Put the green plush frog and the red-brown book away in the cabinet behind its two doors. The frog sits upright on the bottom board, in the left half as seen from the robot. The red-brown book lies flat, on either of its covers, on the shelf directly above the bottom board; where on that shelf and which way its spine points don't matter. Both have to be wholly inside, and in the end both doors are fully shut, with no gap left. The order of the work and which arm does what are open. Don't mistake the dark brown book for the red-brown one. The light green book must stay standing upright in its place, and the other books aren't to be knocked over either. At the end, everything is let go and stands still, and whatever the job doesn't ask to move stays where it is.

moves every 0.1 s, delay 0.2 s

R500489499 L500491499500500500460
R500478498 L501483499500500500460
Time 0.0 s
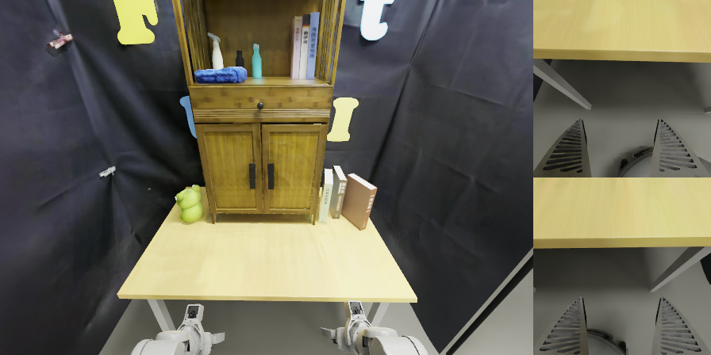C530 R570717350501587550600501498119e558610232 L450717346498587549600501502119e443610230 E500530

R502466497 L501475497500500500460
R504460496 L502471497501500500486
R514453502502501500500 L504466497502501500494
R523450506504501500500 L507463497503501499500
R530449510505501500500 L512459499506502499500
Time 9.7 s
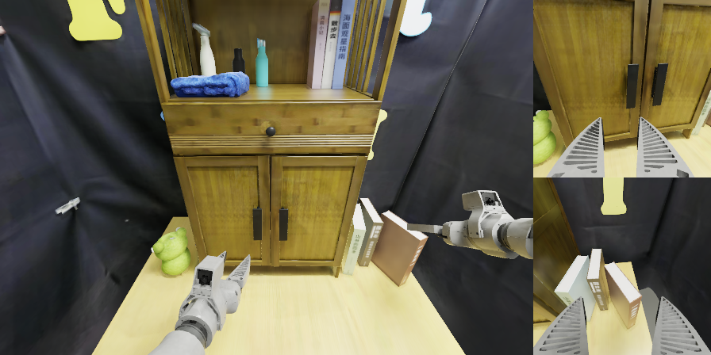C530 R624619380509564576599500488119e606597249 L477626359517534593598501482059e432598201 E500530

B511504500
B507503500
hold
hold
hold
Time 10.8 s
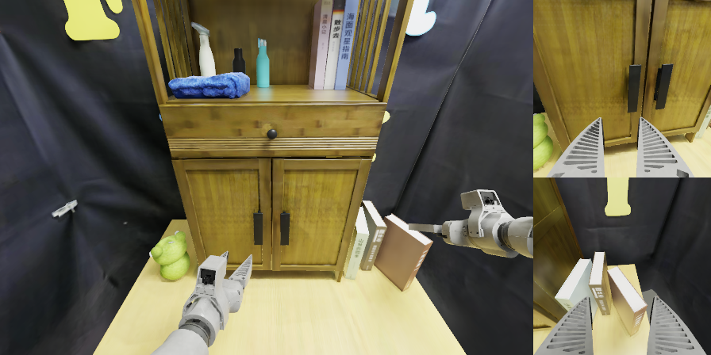C530 R625618377505564576600501493087e611591243 L480625356517534593598501482059e435598198 E500530

R513516518497485497500 L523508541
R512514520497483498500 L520505543
R515512521498483498500 L513501538
R517505525500483497500 L508497533
R516500525500485497500 L503497524
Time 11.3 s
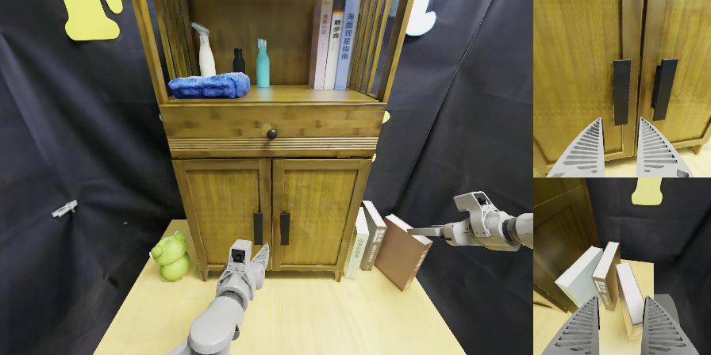C530 R627629384483569571598502522075e624575245 L491630373515534593599501484059e443607216 E500530

R516491527502488498500e494498542 L502498518
R511483523503494499500e493503528 L501499510
R501485515503499501500 L500499504
R499493505
hold
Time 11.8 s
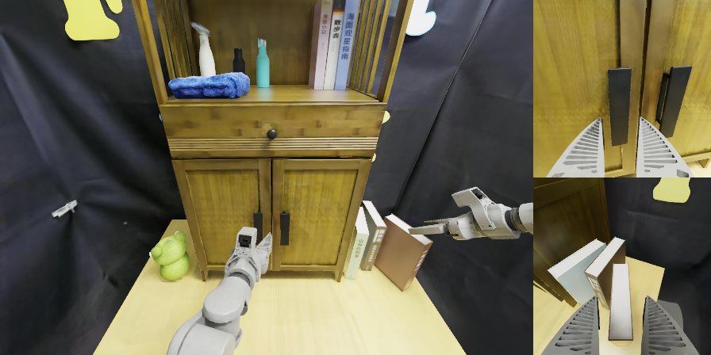C530 R632632392471570565591500541075e625570259 L493629382515534593599501484059e446609226 E500530

hold
hold
hold
hold
R497508506498500499500 L500500501500500499460
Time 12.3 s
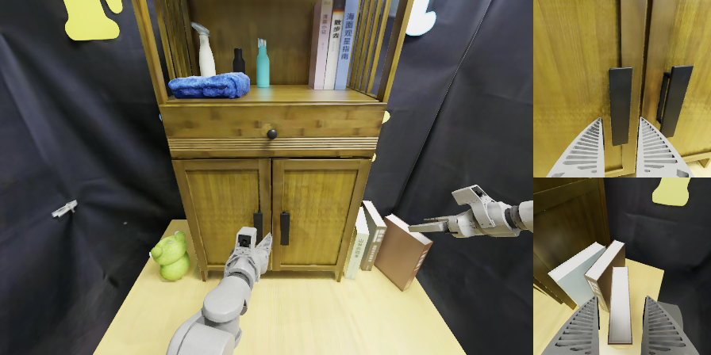C530 R631631393471570565591500541075e625570260 L492629382515534593599501484059e446609226 E500530

R494515511496500498500 L500500501500500500460
R492517518495500498500 L501499500500500500461
R491515522495500498500 L501499500500500500471
R491511522496500499500 L501500500500500500471
R492507519498500499500 L501500500500500500471
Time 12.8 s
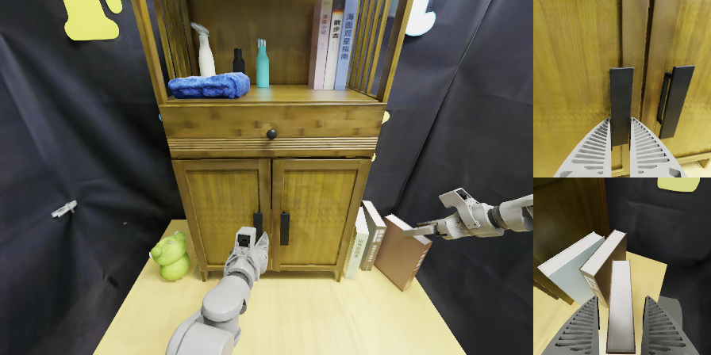C530 R629639396473575560591500542075e622572267 L492629382515534593599500484031e446609226 E500530

R494506515498500499500
R495508511497500499500
R497503507
R499499503
hold
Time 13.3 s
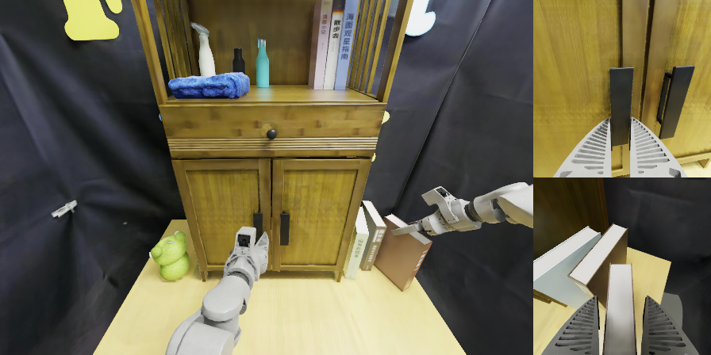C530 R626645403475579556591499542075e616573278 L492629382515534593599500484031e446609226 E500530

R501502498
R500501499
hold
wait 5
R500500500500500500460 L499499491501502500490
R500500500500500500460 L498499482501505500490
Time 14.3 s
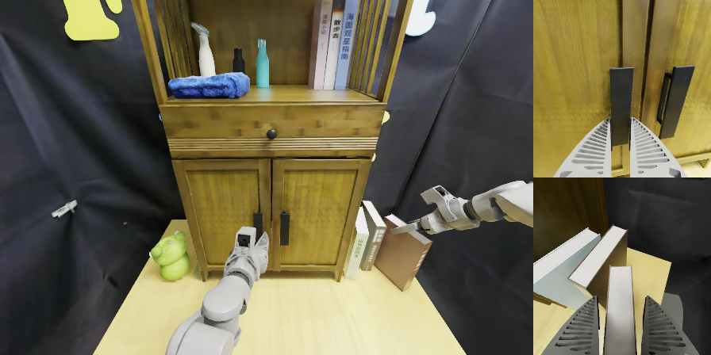C530 R626644404475579556591500542075e615573280 L492629382515534593599500484031e445609225 E500530

R500500500500500500460 L493499469501509500490
R501500500500500500460 L490499461500512500490
R500500500500500500460 L483500455500514501490
R500500500500500500460 L478500452501515501490
R501491498 L472500452501516501490
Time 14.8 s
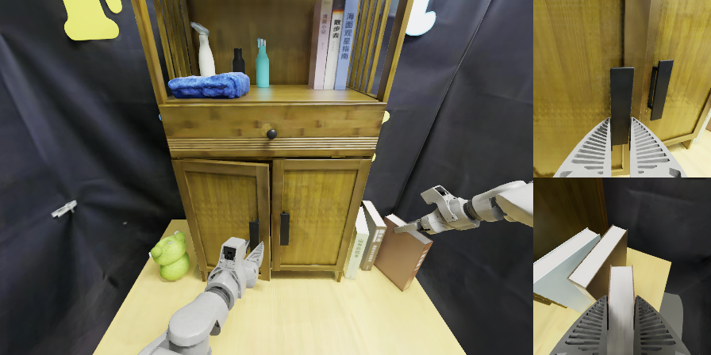C530 R626645404474579556591500542043e615572279 L489629369528534590595499470031e434604215 E500530

R502482496 L468500455501516502490
R505477485 L464500459501515502490
R507476476 L461500462500515501490
R507488463502497497490 L458500467500515501490
R505498455502495494490 L456501471501515501490
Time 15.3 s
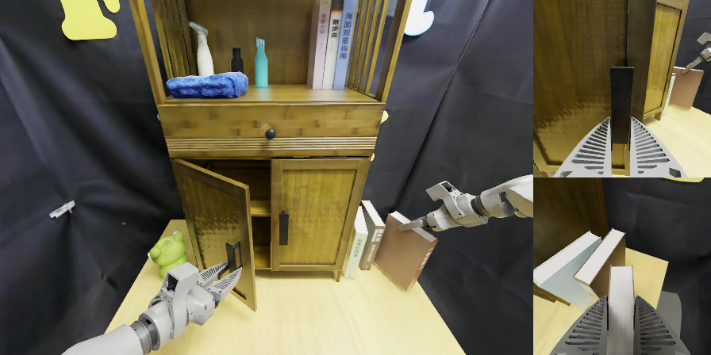C530 R627638400474579556591500542043e619570275 L475629347553534578583499444030e413588198 E500530

R500506455502494493490 L453501477501515501490
R499510458501494494490e510498454 L451500481501515501490
R497511461501494494490e502506460 L449501487501515501490
R494514462500495495490 L447501491501515501490
R490514457502494493490 L448500496501514502490e465482545
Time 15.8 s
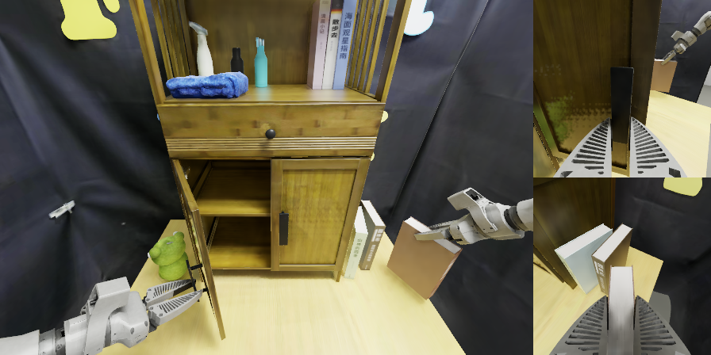C530 R631633383478577559588489547043e628566252 L452629334572533561565499424029e400577200 E500530

R492509454505493490490 L450500501500514502490e465478552
R487513447508492486490e485519426 L459500504500511502490
R482515442510492483490e476519416 L466500506501508502490
R480507452514493481490 L480500505501504502490e479465534
R479504461515494480490 L487500504501501504490e487474518
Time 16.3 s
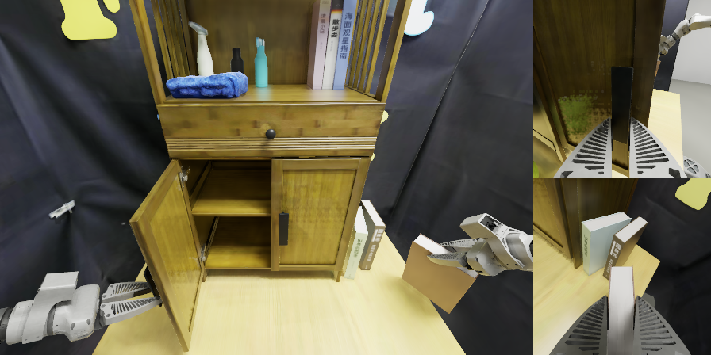C530 R629635363487575566578467553043e624571225 L431629331585532542545499411028e386569220 E500530

R479500468516495480490 L495500503
R479499471516495481490 L497500503
R479498471517495482490 L498500503e495487509
R481495473517495481490 L498500503e494484511
R478494473518493481490 L497500502
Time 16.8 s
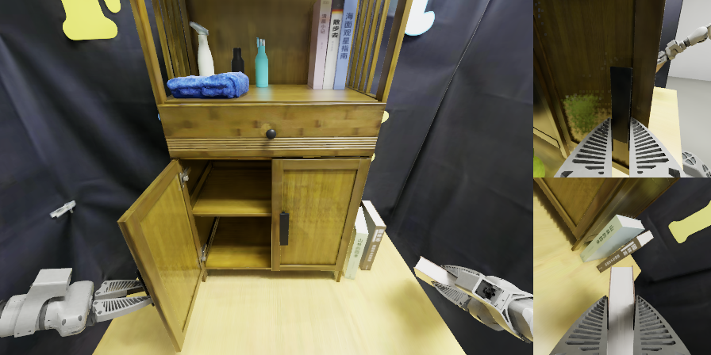C530 R622637346505556583553428545043e610571192 L428629332585534540543500410028e381560228 E500530

R477493475518492482490 L498500501
R475494474518491483490
R473492474518490484490 Le497488510
R468489475518487485490 Le496486512
R465488477518485486460 L498500501
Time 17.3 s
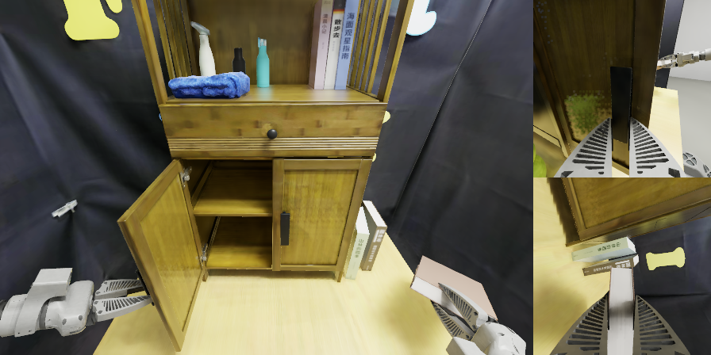C530 R610636333507525597520405523041e601566179 L428629332585534541543500410028e379556230 E500530

R458485480517482489460
R455484481516480491460
R454482483515479493490
R455483484514479494490e504514513 Le499494506
R462484487512482496490e499516511 Le499494507
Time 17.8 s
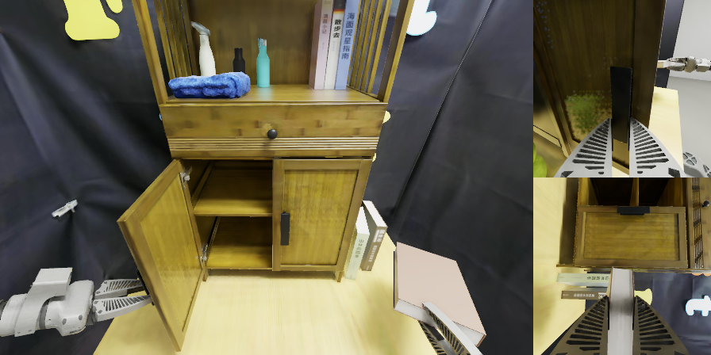C530 R590631321480498598497400497040e601568181 L427629332585534540543501410028e378553233 E500530

R471485490511486498490
R486488497507493499490
R495492500503498501490
R500494501
R500494501
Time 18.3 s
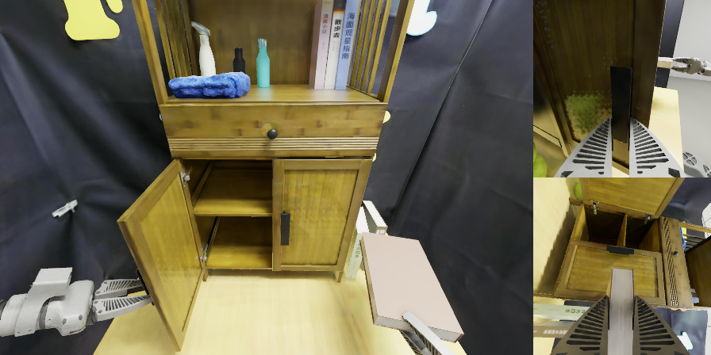C530 R575627315457486589493402481040e602573185 L427629332585534540543501410028e378551234 E500530

R501494501
R501494501
R501495501
R501496501
R501497501
R501497501
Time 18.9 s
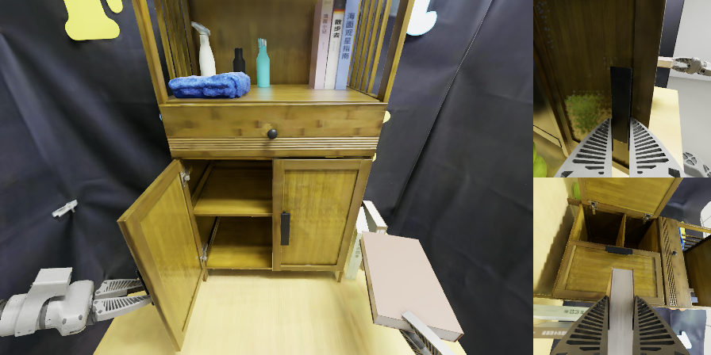C530 R575627315457485589494402480040e602574186 L427629332585534540543501410028e378551234 E500530

R500498501
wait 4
R488495497500496499490 L499500501500500500540
R477491493500492499490 L499500501500500500540
R462487488500487499490 L491496497500500500540
R453485485499485499490e507491500 L484493493500500500540
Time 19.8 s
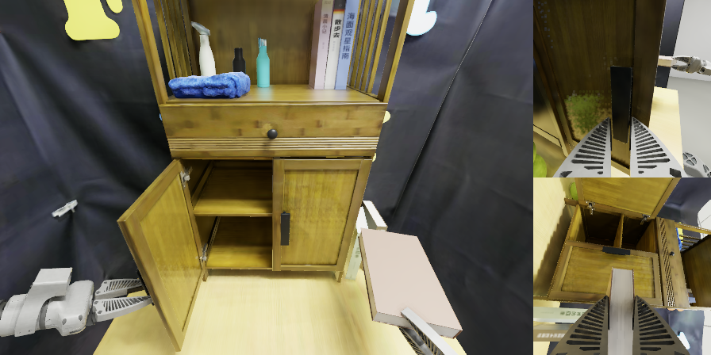C530 R572624315454484588494402479040e603573186 L427629332585534541543500410045e378552234 E500530

R444481484499482499490e508492501 L474499493501496500540
R439480483499482500490 L468506494501492500537
R434481486500483500490 L468524503500484499520
R432482490500485500490 L471538512501477498508
R431484494500487499490 L476546517501474498500
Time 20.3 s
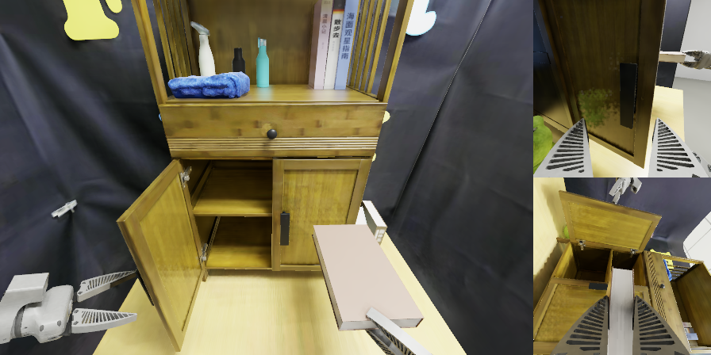C530 R547614309432484572500402478040e607569187 L416630331581533548551501414115e379553231 E500530

R432482498500489499490 L478546521501473498500e511527483
R432483501500490500490 L484543526502473498500e513529485
R432483503501491500490 L489539530503474499500
R432483507502493499490 L495534536503473499500
R434482510502494500490 L499531539503473498500
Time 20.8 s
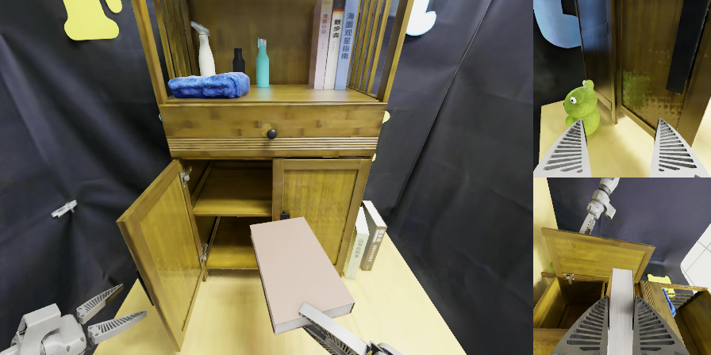C530 R512607307419485557504402481040e608574193 L404653342551531580584501446119e384566223 E500530

R438483521502497500490 L503530539503474498500
R442484532 L503529541503475498500
R454484549503506500490 L503522544503480498500
R463487559503510501490 L502518546503485499500e532538525
R477492570502514501490 L501510543502492500500
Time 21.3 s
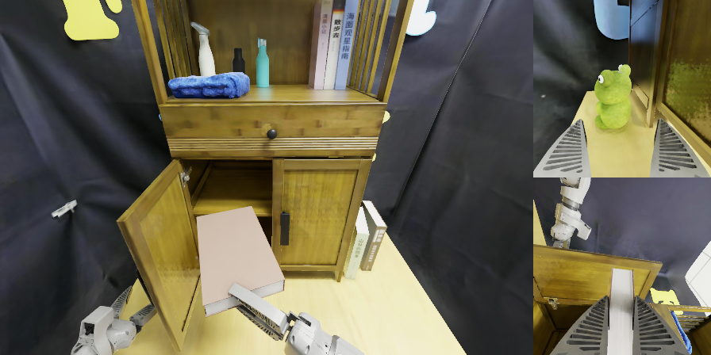C530 R480602316416486552505402481040e596591202 L402671360510527596599501490119e396585222 E500530

R485494574501516500490e453527529 L504506539501497499500
R489496574501515500490e457522533 L501501523
R490497573501513500490 L502500510
R493498573500510500490 L503501501
R494499571499508500490 L503500500
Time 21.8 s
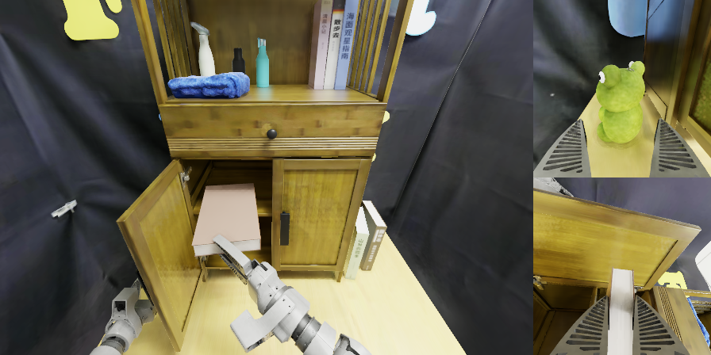C530 R469600348429485569500402480040e574606216 L402675376499525597600500501119e404595233 E500530

R497500565499505500490 L503500500
R498501556 L503500500
R499506542499501500490 L503500500
R499510531
R498512516e499499517
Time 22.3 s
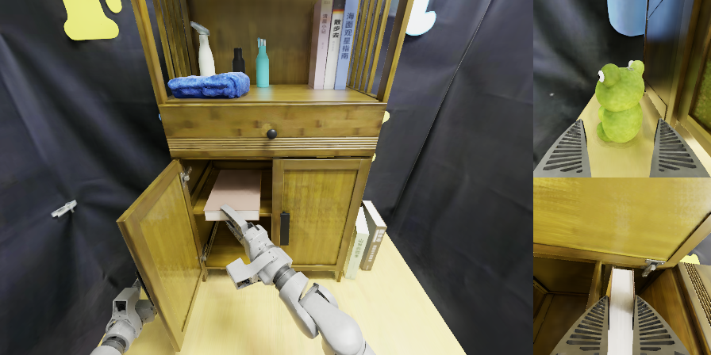C530 R468603379436487576498402482040e560610236 L402675376499525597600500500119e404595233 E500530

R499514507499500499490
R499515501
R500516501
R500510500
R499507500
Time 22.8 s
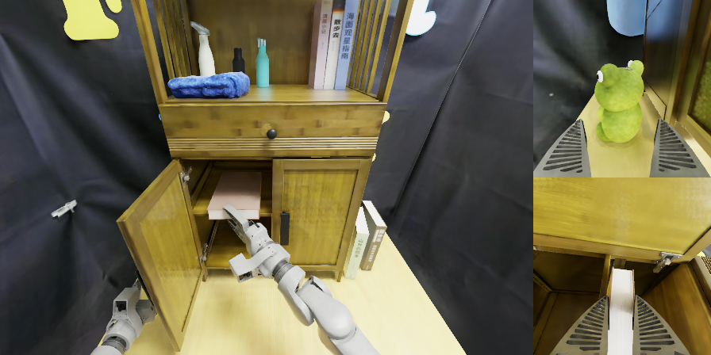C530 R467608385436488576498402483040e559610243 L402675376500525597600501500119e405595233 E500530

R499506500
R499506500
R499506500
R499506500
R500505500
R500504500
R500503500
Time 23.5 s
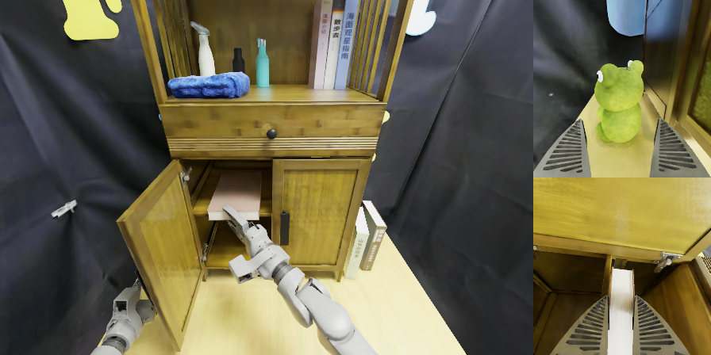C530 R467609386436487576499402482040e559610243 L402675376500525597600501500119e405595233 E500530

R500503500
R500502500
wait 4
R500500500499500500517 L500502512
R500500500499500500517 L501505524
R505501494500500500516 L500505537
R510499487501500501505 L499505543
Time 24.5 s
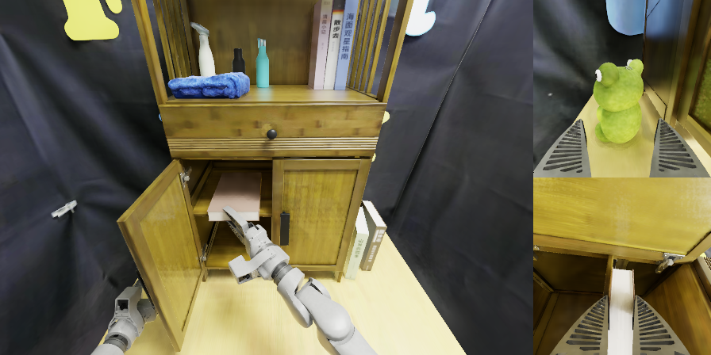C530 R467610386436489576498401483045e559610243 L403676379500525597600501500119e405596236 E500530

R512501483497501500500 L498502539
R512502482493502500500 L499498533
R510500481488503500500 L499498527
R507501481485505499500 L500499524
R505498483486505499500 L500498515
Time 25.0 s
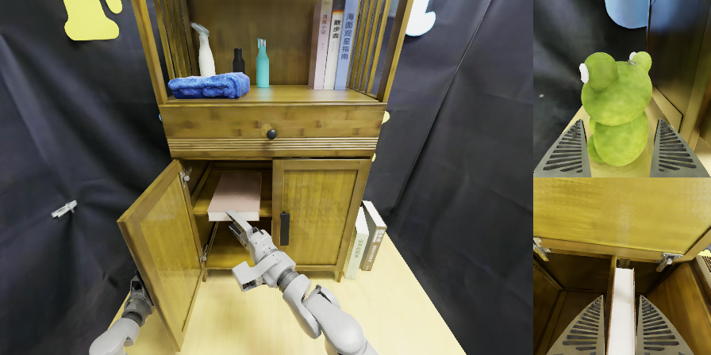C530 R471612380438495578496401490054e562610236 L403680395500526597600501500119e410598253 E500530

R504497485488504499500 L500496507
R501497490494502500500 L499497502
R499496495 L500498501
R499499498 L500498501
R499498498
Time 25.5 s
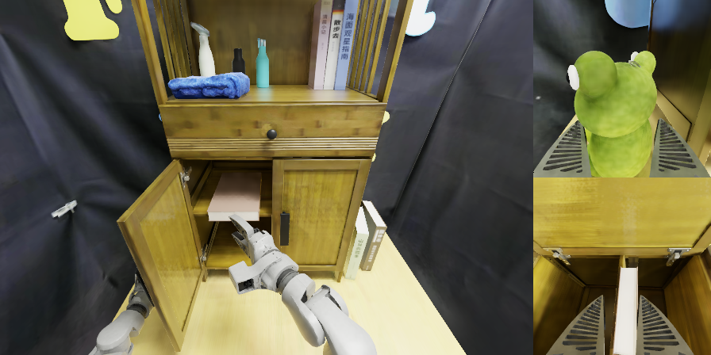C530 R474612374443511582493401509054e560610227 L403680399500526597600500500119e412598260 E500530

R499498498
R499498498
R499498499
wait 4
R500500500500500500460 L500500500499500500460
R500500500500500500460 L500500500499500500460
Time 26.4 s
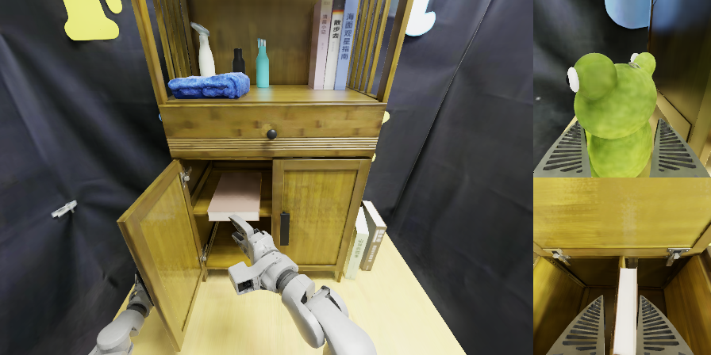C530 R474612374443511582493401509054e560609227 L403680400500525597600500500119e412598260 E500530

R500500500500500500464 L499502498499500500460
R500500500500500500489 L498502498500500500460
L498501499500500500460
L499501500500500499460
L500500500500500499460
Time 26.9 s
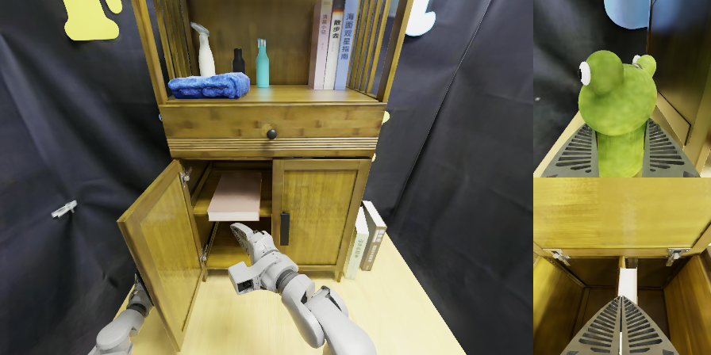C530 R474612374443511582493401509000e560610227 L403680400500525597600501500083e412598260 E500530

R500500507
R500499514
R500499522 L499491497
R499498526 L499483495
R499498527 L499476482
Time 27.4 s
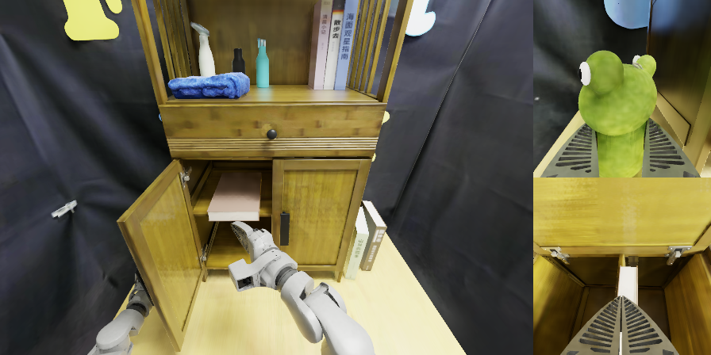C530 R474612377444511582493401509000e559610229 L403679400500525597600500500083e411597258 E500530

R499497526500499501500 L499474471
R501498527 L501478454
R501498528 L501481441
R501497526 L501488433499503501490
R501497524 L501491430498505501490
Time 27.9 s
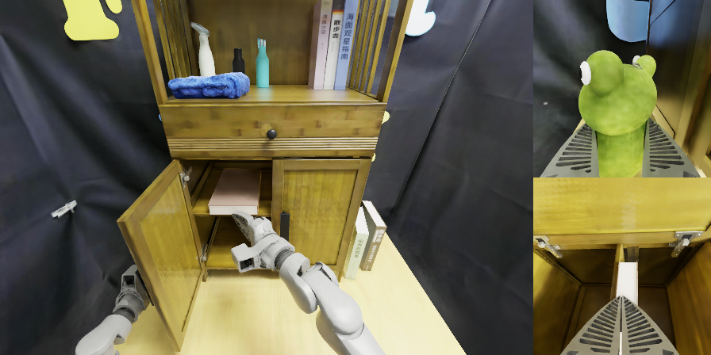C530 R473612389443511581494401509000e557610240 L402666387500524597600499500083e403594238 E500530

R501497503 L499493430499508500490
R502499484 L500496429500510500490e492474454
R502500466 L497499429499510501490e496476460
R501503456 L498500429499510500490
R506504446e519498451 L498500435499510500490
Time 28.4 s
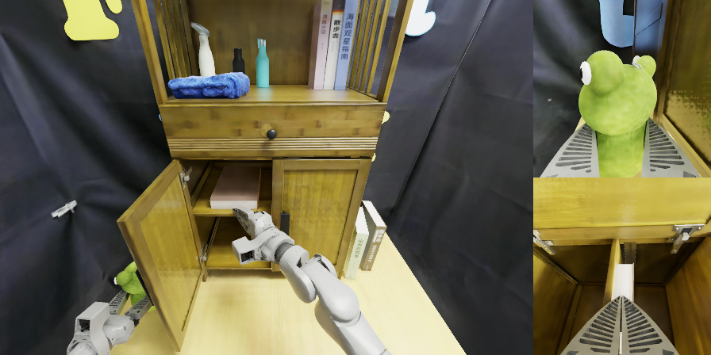C530 R473610390443510581494401508000e557610241 L401662355511525596599500489083e396581214 E500530

R512505440e524493444 L496499442500509500490
R529505445497503501500 L496498454500507500490
R542506451496504502500 L496498463500505501490
R553505460496505503500 L498497480501503501490
R555506464495505503500 L498498493
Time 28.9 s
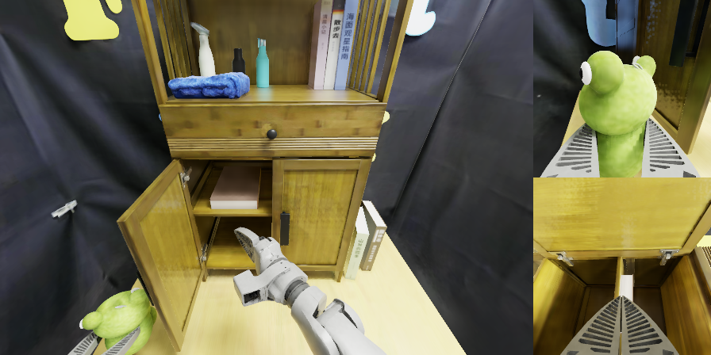C530 R481610365444511582496401510000e566607217 L400662327525526593597499474082e395573203 E500530

R556505466494505503500 L499497500
R556505466494505503500e538466458 L500496501
R555505465495505503500e538461460 L500496501
R554506465495504503500 L500497501
R548507467494503503500 L500498501
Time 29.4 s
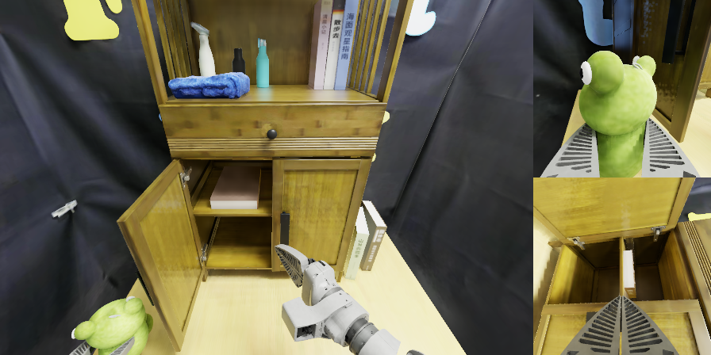C530 R510610349452513587502401516000e582594195 L400662323527527593596500472082e395572202 E500530

R541507469495503502500
R531505474496502502500
R525505479496502502500
R512503487497500502500
R501502494
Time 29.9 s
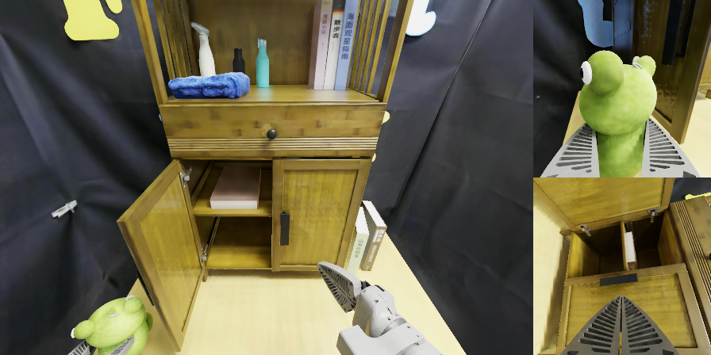C530 R533611337458517589507403521000e592576181 L400661323527526593596500472082e395572202 E500530

R498500498
hold
hold
hold
hold
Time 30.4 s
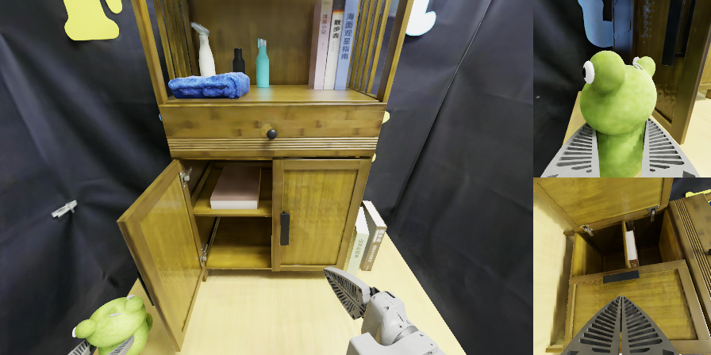C530 R535612335458518589508403523000e593572179 L400661323527526593596500472081e395572202 E500530

hold
hold
L502498488500501500490
L503496475500503500490
L504495459500504500490
L504495450501505500490
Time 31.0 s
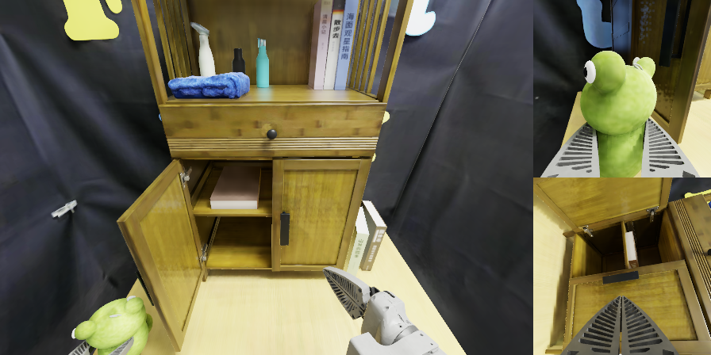C530 R535611335458518589509403523000e594572179 L401660321528525593596500471081e395571200 E500530

L514495443501505500490
L522493440501505500490
L541494451500504499490
L555495465499503500490
L566495480e524491469
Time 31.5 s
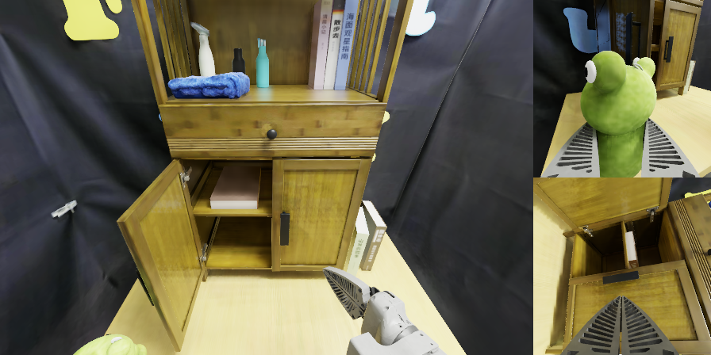C530 R535611335458518589509403523000e594572179 L409657296536523590593501462080e399567192 E500530

L567495490e529496470
L565497498
L567497501500500499490
L563498513
L560498525500498499490
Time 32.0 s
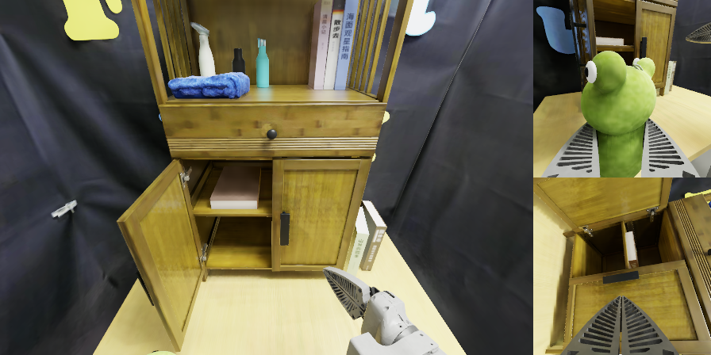C530 R535611335458518589509403523000e594572179 L442654290539523589591501459080e410564179 E500530

L546497544500496499490
L534497557500496500490
L520498566500496500490
L512498569500495500490
L507498572501494500490
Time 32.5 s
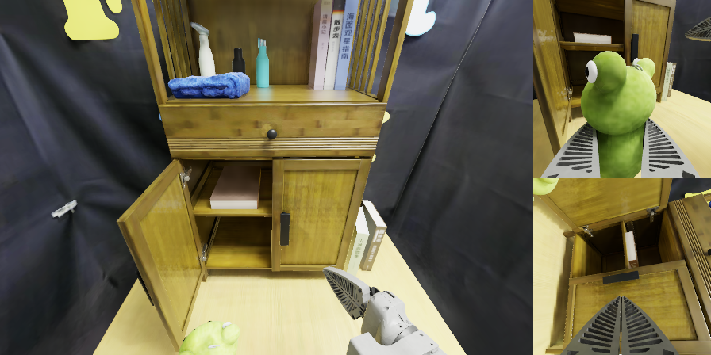C530 R535611335458518589509403523000e593572179 L466654308536524590593500463080e422573177 E500530

L506497572502494500490
L504498572502493500490
L504497573502492500490
L502498573503491500490
L501498573503491500490
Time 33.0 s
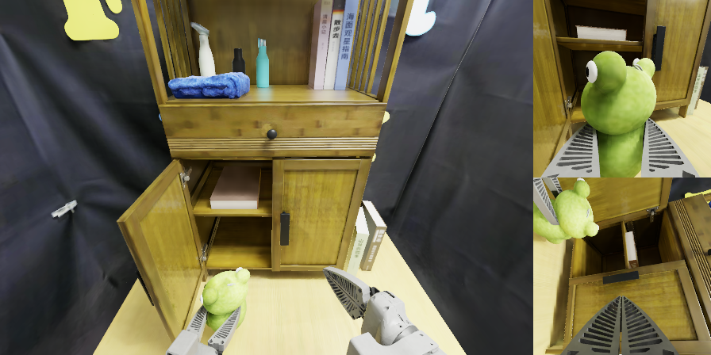C530 R535611335458518589509403523000e593572179 L469654342526522594596499473080e429591191 E500530

L501498573503491500490
L501497572503492500490
L501497573502494500490
L501497574502495500490
L501496570502495500490
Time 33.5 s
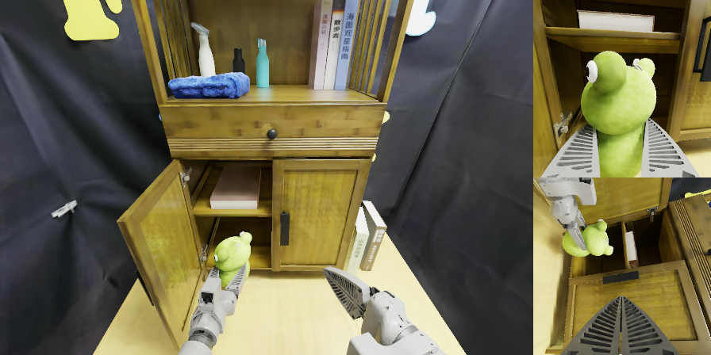C530 R535611335458518589509403523000e593572179 L469655376512519597599500488080e439606216 E500530

L502496567501496500490
L503495559501497501490
L501496550
L500499535501498501490
L499502525
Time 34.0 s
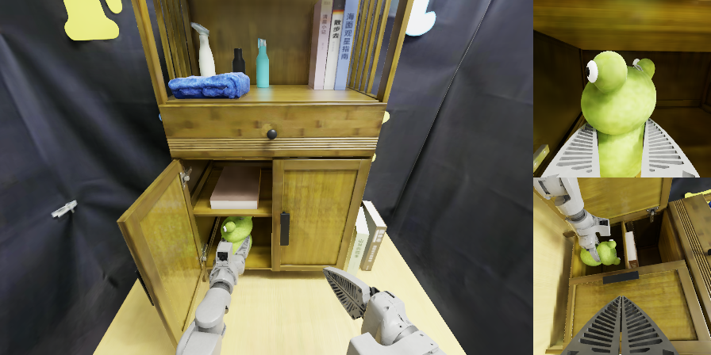C530 R535611335458518589509403523000e593572179 L470656407505518598600500495080e444610245 E500530

L500506513
L499507507
L498505503
L498503501
L498502500
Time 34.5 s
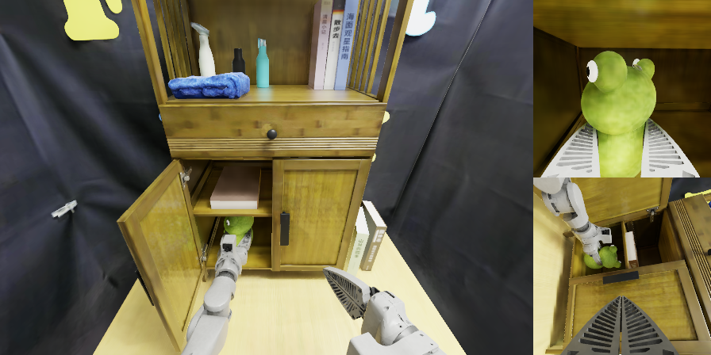C530 R535611335458518589509403523000e593572179 L470658416504516599600500496080e445609257 E500530

L498502499
L498502499
L498502499
hold
hold
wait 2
